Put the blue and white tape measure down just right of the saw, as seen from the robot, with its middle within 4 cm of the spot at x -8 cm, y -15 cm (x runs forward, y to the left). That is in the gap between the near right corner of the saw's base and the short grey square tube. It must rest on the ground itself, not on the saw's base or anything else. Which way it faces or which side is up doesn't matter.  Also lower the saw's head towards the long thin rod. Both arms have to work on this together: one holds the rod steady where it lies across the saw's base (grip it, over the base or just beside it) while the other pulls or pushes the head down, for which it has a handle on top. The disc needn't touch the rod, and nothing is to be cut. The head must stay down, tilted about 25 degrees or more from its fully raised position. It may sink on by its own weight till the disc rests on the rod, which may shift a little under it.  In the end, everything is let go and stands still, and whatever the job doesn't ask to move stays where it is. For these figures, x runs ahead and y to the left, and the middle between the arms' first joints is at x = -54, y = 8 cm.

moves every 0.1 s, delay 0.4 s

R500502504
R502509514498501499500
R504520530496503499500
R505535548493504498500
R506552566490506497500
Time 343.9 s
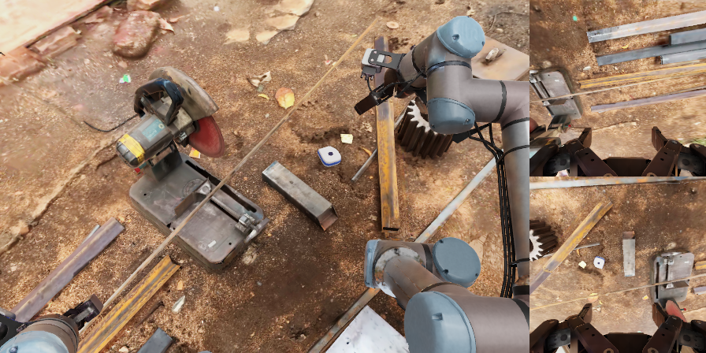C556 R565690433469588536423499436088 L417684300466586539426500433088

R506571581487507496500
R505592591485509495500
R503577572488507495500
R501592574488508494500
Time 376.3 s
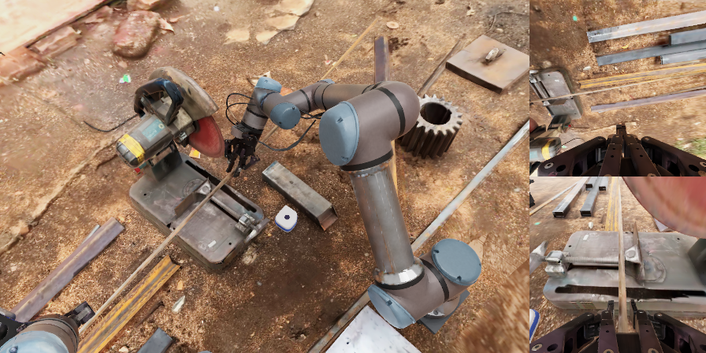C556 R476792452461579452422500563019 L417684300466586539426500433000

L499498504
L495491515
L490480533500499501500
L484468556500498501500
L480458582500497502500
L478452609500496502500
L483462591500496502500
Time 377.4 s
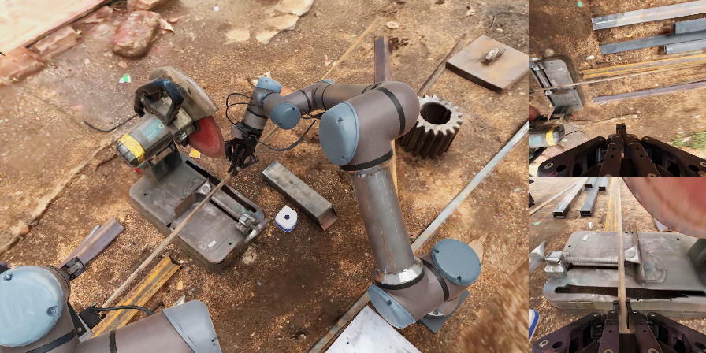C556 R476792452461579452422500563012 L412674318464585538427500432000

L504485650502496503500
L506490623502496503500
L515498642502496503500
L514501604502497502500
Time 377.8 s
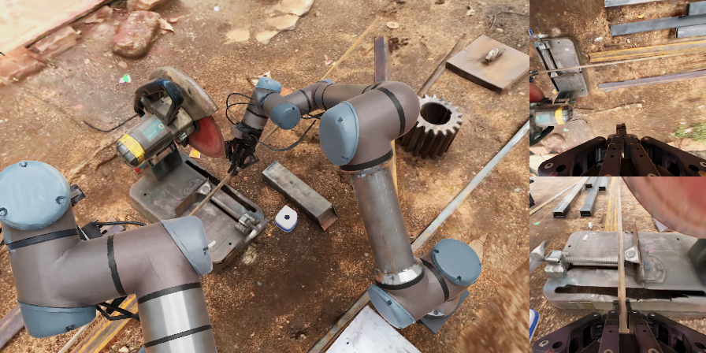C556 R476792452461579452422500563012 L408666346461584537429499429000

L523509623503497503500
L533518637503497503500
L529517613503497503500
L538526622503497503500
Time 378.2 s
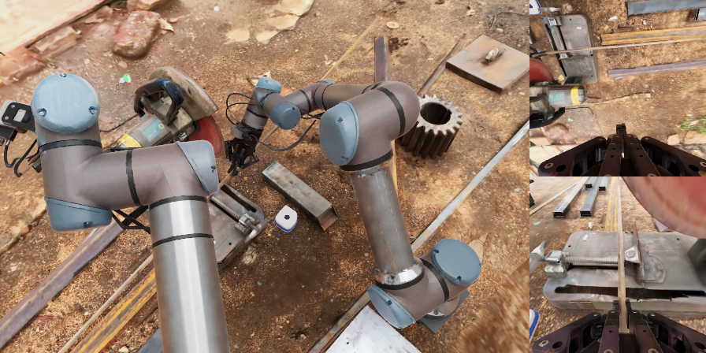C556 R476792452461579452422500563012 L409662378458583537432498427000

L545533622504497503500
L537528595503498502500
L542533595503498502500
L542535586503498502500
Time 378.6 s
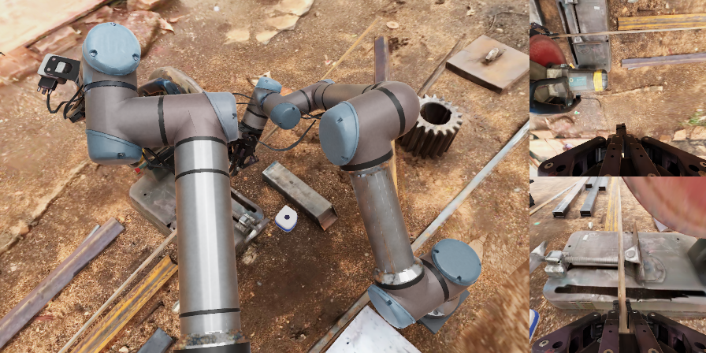C556 R476792452461579452422500563012 L414664404455581538433498425000

L541534577503498502500
L534529561503499502500
L524521541
L514513524
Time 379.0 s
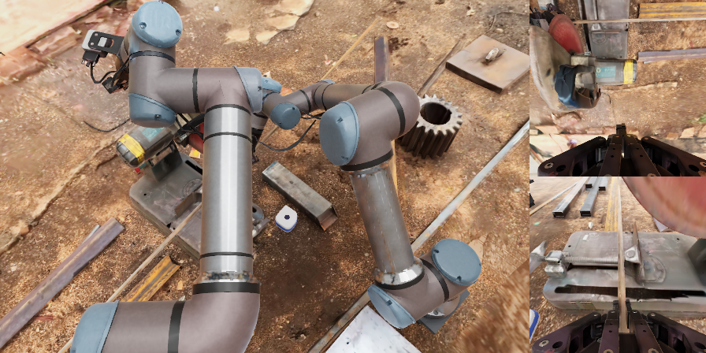C556 R476792452461579452422500563012 L424672432452579539435499424000

L508507513
L504504507
L502502503
L501501502
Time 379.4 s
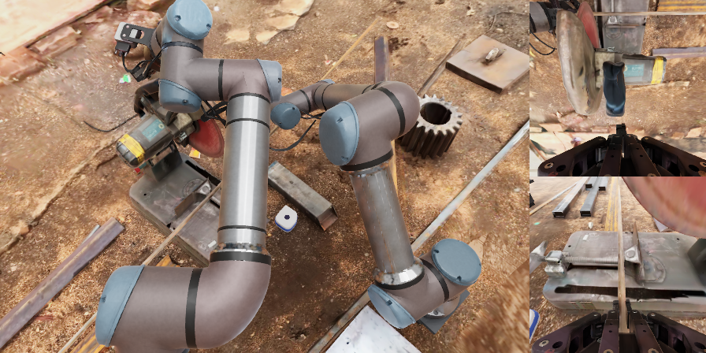C556 R476792452461579452422500563012 L432678447451577540436500423000

hold
hold
hold
hold
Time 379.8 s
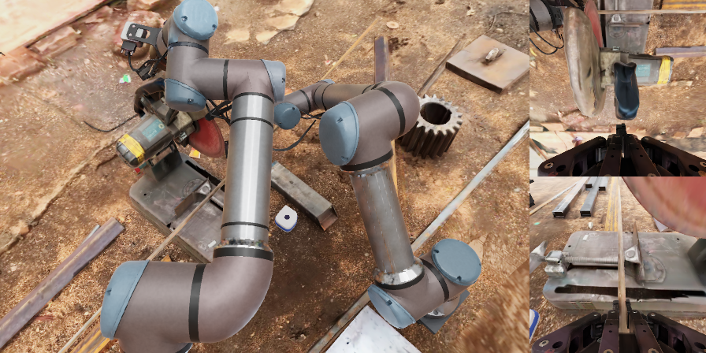C556 R476792452461579452422500563012 L434680450451577541436500423000

L501500495
L502501491
L504502489
L506500489
L507501490
L508502491
L508502491
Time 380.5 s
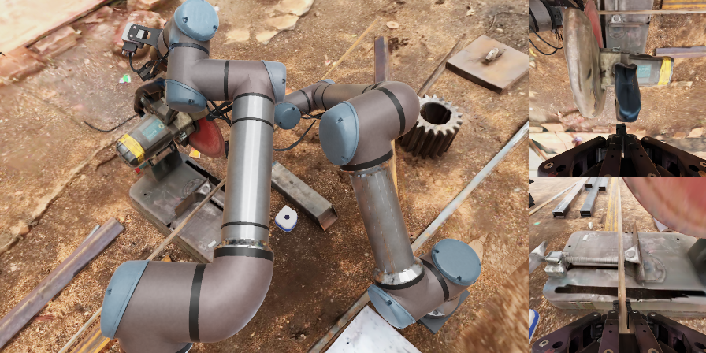C556 R476792452461579452422500563012 L434681450451577541436500423000

L508502492
L508502492
L508502492
L509502492
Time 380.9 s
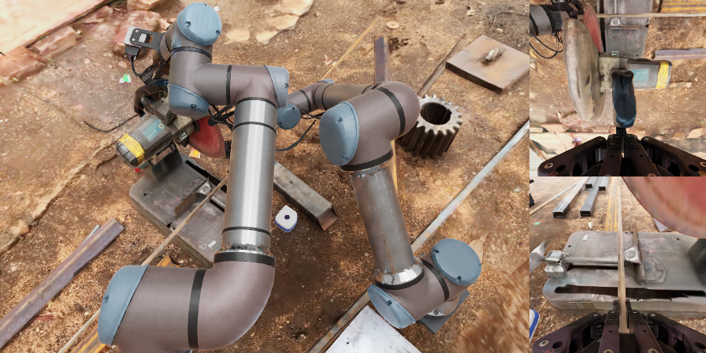C556 R476792452461579452422500563012 L436682447451577541436500423000

L509502492
L509502492
L510505491
L512506490
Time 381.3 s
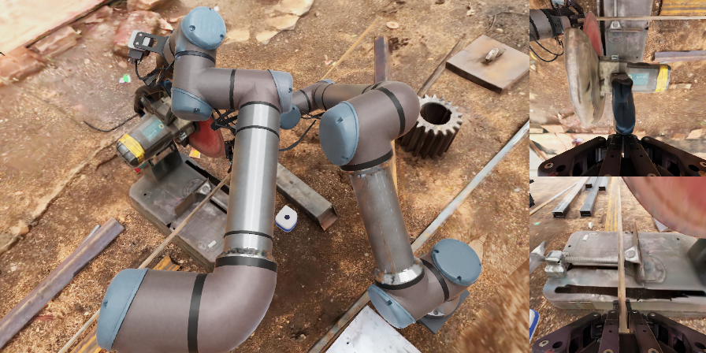C556 R476792452461579452422500563012 L438683446450577541436500423000

L514507489
L516508487
L518510486
L517509487
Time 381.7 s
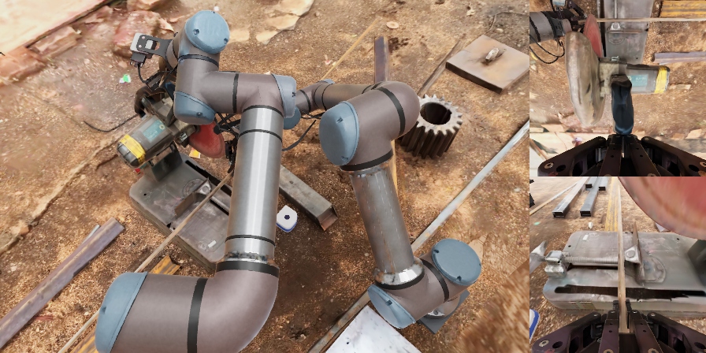C556 R476792452461579452422500563012 L439683444450576541436500423000

L517510486
L518511486
L518511486
L517511487
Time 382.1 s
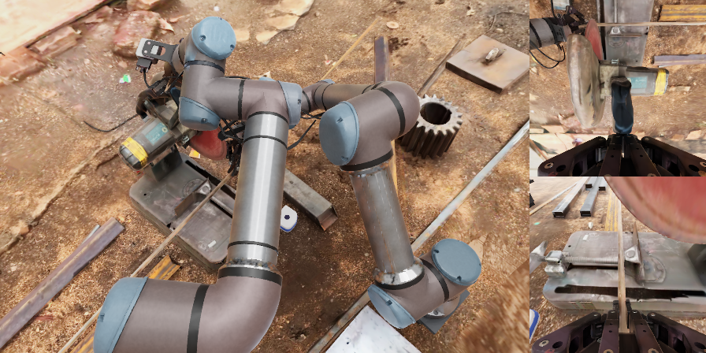C556 R476792452461579452422500563012 L443684441450576541436500423000

L517511487
L517512487
L518512486
L518513485
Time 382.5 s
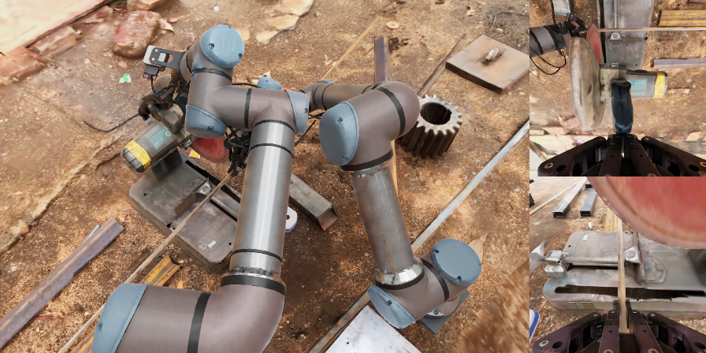C556 R476792452461579452422500563012 L446686438450576541436500423000

L517512486
L517513486
L517514486
L517514486
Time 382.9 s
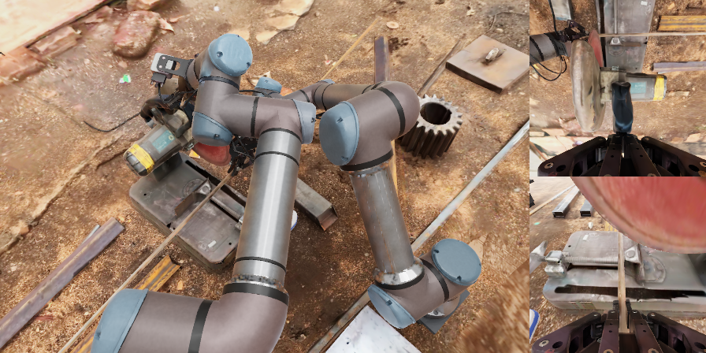C556 R476792452461579452422500563012 L450689435450576541436500423000

L517515486
L516514487
L516514487
L516515487
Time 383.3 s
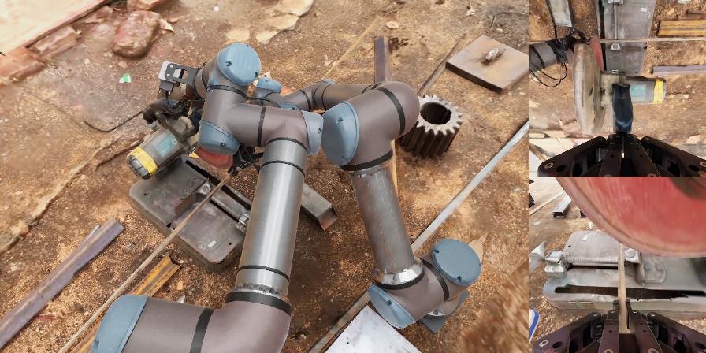C556 R476792452461579452422500563012 L454692432450576541436500423000

L516515486
L516516486
L515515487
L515515487
